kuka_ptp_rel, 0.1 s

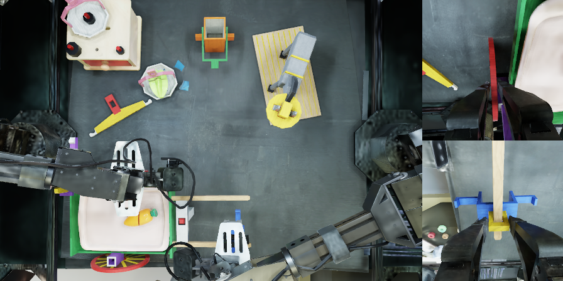R joints 26 27 -26 2 92 26, -215 -53 152, 1 -10 -100, 100 2 0, 24. L joints -12 -3 25 -1 78 -14, -61 202 124, 0 17 -98, -100 -3 0, 7. Camera -3 0 852, 3 1 -100, 0 -100 -1

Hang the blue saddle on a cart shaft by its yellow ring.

R: PTP_REL {A1 0.00, A2 0.00, A3 0.00, A4 0.00, A5 0.01, A6 -0.12}
R: GRIP(36.9)
L: PTP_REL {A1 0.00, A2 0.00, A3 0.00, A4 0.00, A5 0.00, A6 -0.06}
L: GRIP(22.8)
